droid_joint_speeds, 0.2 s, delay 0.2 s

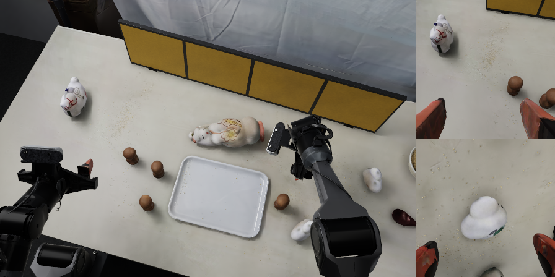R joints 19 118 -88 -19 59 -55, 428 -213 95, 23 -25 -94, 96 -9 26, 95. L joints 7 35 -31 -1 43 1, 200 330 229, 75 14 -65, 16 -99 -2, 69. Camera -8 -48 985, 42 11 -90, 26 -97 0

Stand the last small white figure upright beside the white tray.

[0.08, 0.28, -0.11, -0.28, 0.10, -0.32, 0.05, 0.00, 0.01, 0.00, -0.01, 0.00, 0.01, 0.30]
